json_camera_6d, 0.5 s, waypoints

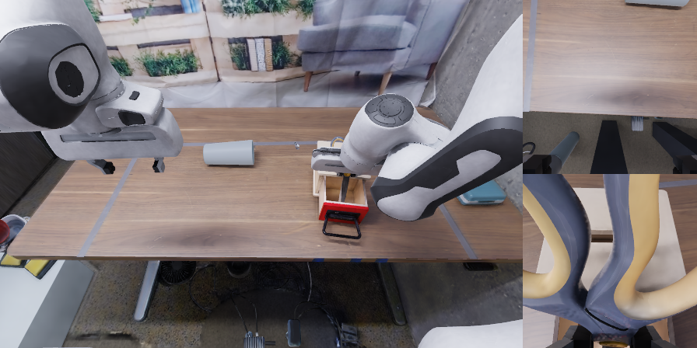R 231 -3 660, 8 36 93, 99 9 -12, 23. L -234 -13 447, 2 68 74, 100 -3 1, 78. Camera 628, -1 -68 -73
{"right": {"position": [0.231, -0.003, 0.660], "rotation": [0.129, -0.929, 0.347, 0.988, 0.091, -0.123], "gripper": 0.023}, "left": {"position": [-0.234, -0.013, 0.447], "rotation": [-0.033, -0.736, 0.677, 0.999, -0.035, 0.011], "gripper": 0.078}}

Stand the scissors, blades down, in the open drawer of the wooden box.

{"right": {"position": [0.230, 0.013, 0.680], "rotation": [0.136, -0.930, 0.342, 0.988, 0.104, -0.111], "gripper": 0.000}, "left": {"position": [-0.234, -0.013, 0.447], "rotation": [-0.033, -0.735, 0.677, 0.999, -0.035, 0.011], "gripper": 0.078}}
